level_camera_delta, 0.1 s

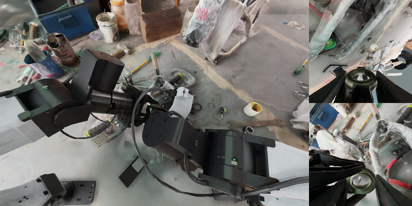R 6 347 165, -36 54 77, 84 54 2, 45. L -5 349 171, 73 65 19, 34 -59 73, 44. Camera 551, 1 88 48, 100 -1 0

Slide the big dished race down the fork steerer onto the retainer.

R500500500500500500498 L500500500500500500495
